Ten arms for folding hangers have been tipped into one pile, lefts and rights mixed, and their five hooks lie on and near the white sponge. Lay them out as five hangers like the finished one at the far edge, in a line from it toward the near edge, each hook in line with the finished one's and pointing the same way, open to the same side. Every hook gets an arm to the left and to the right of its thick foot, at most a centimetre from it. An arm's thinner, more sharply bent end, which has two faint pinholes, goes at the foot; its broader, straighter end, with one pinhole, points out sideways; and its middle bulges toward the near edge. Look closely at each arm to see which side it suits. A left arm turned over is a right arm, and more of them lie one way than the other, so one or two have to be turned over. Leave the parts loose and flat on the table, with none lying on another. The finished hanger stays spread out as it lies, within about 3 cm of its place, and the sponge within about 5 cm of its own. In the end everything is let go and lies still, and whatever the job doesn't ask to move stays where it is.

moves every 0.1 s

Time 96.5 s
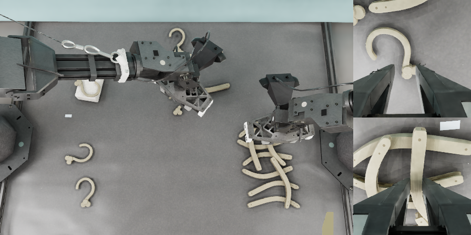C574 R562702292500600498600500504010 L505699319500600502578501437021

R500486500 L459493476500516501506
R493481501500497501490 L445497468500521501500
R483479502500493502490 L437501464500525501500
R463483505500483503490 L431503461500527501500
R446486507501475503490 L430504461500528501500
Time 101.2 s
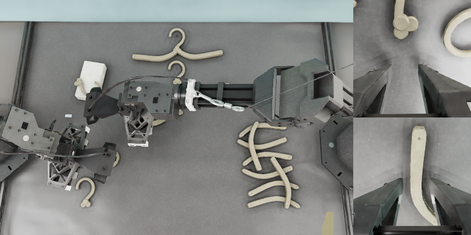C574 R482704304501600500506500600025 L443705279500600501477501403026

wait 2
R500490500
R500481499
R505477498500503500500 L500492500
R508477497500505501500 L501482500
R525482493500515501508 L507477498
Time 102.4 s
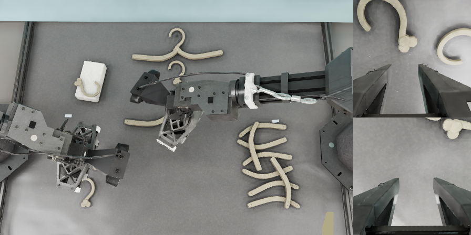C574 R510693297499600499560501580034 L452698277499600501475501403026

R572506482499536498500 L533506493500503498500
R573508482499536498500 L525509494
R572508483500535498500 L517510496
R573510483499535497500 L513509497
R563514486499529497500 L510506497
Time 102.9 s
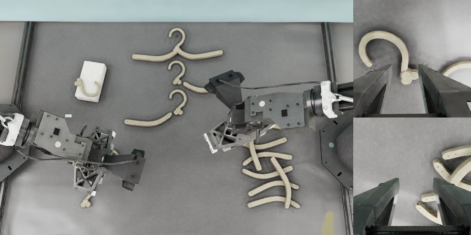C574 R540693289497600499594503535034 L458704276499600501473501404026

R555517488499525496500 L509503497
R536521492500516496500 L508500497
R521523495500508496500 L508498497
R510523498500503496500 L508496498
R507524500500501495500 L507496498
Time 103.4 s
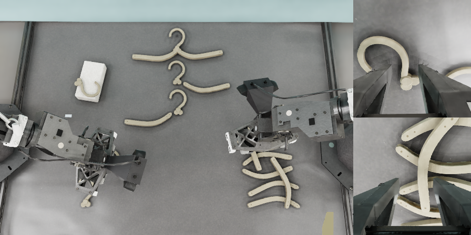C574 R549697287495600499599505516034 L458705276499600501473501404026

R506522500500500494500 L507496498
R508520500500501494500 L507496498
R508517501500500494500 L504499498
R508515500500500494500 L502502498
R509514500500500494500 L501502499
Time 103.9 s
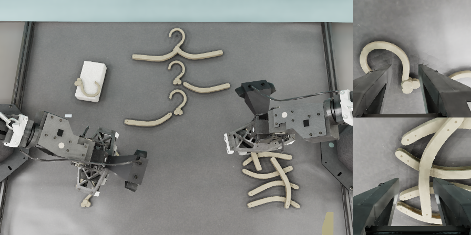C574 R549699287496600499599504516034 L460705275501600501473501404026

R508513500500500495500 L499502500
R508513501500500495500 L498502500
R509513500500500494500 L498502499
R507510500500500496500
R505505501 L498501500
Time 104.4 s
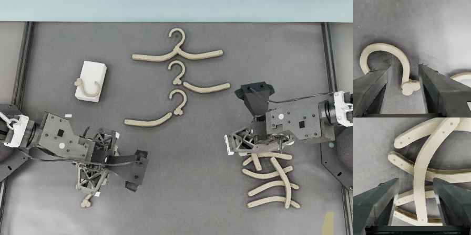C574 R551702286499600499599501516034 L460705275502600501473501404026

R502502500 L498501500
hold
L498501500
L498501500
L498501500
L498501500
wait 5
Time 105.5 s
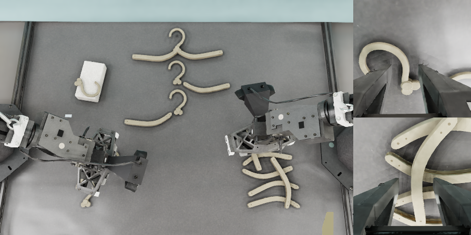C574 R551702286500600499599500516034 L460705275501600501473501404026

R500500501500500500466 L500499500500500500474
R500500500500500500466 L500500500500500500474
R500500500500500500481 L500500500500500500486
R500500500500500499490 L500500500500500500493
R500500500500500500490 L500500500500500501493
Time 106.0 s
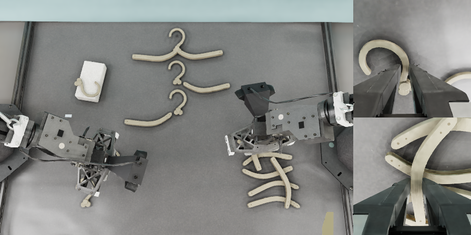C574 R551702286500600499599500516010 L460705275501600501473501404007

R500500500500500500490 L500499499500500500493
R499493500 L501491500
R500485500 L501482500
R496481502500496500490 L506478498500497499493
R490479504500493502490 L514475495500494498493
R481482509500481503490 L531479488500484497493
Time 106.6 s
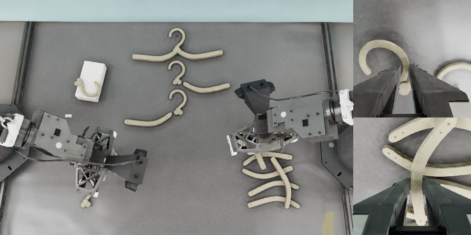C574 R552699287503600499598497520010 L459701275498600502475501403007

R473485514500471503490 L543482482500476497493
R467490520500460503490 L556489477500468498493
R463493523500454502490 L563493473500464498493
R461494525500451502490 L567494471499461497493
R461495525501451502490 L567494471500461497493
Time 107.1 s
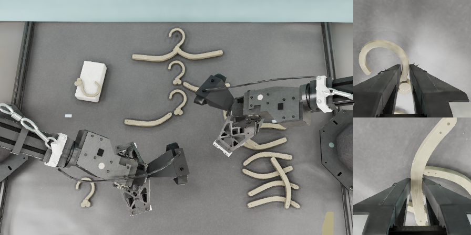C574 R540696296503600499560499580010 L483698266499600503532503405007

R460495525501450503490 L567493472500460497493
R460495525500450503490 L567493471500460498493
R465498522500457502490 L559494475499465497493
R469500519500465503490 L551495478499471497493
R478505513500478503490 L535497486499482497493
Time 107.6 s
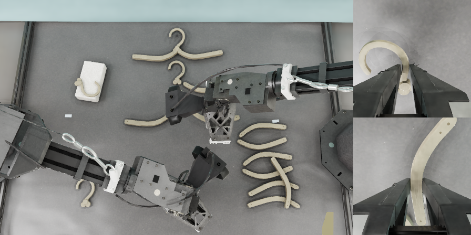C574 R527698304503600500494501600010 L505700256497600503577504436007

R484507509500488503490 L522498492500490497493
R489508505501495503490 L514498496500496497493
R490507504501498503491 L510498498499498497493
R492505503501500503491 L507496499499499497493
R493502502 L507494500499499497493
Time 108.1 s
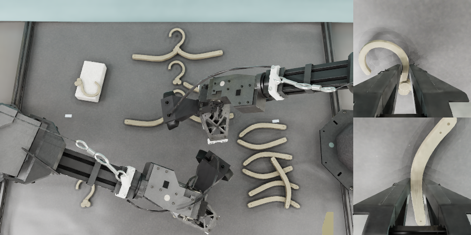C574 R525703306503600500487500599010 L508704254497600503580504440007

R493498502 L506492500500499497493
R494496502 L505492500
R495495501 L506491500500499497493
R495495501 L505491500
R494495501 L505491500
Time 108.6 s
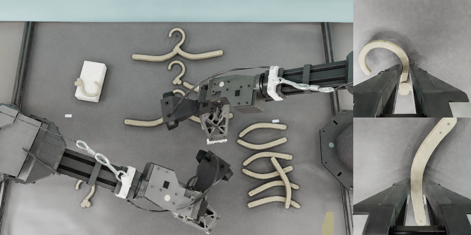C574 R525704306502600500487500599010 L508704255497600503580504441007

R495495502 L504492500
R496498501 L503496500
R499502501 L502501500
hold
hold
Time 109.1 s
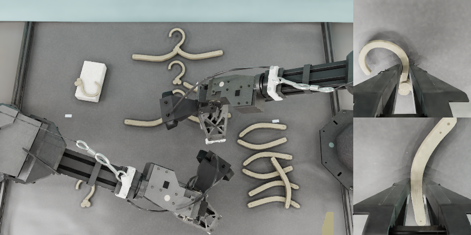C574 R524704306500600501487499599010 L510704254500600502581502441007

R502501501 L498500501
R502501500 L497500501
R503502500 L498499501
R503501500 L498499501
R502501499
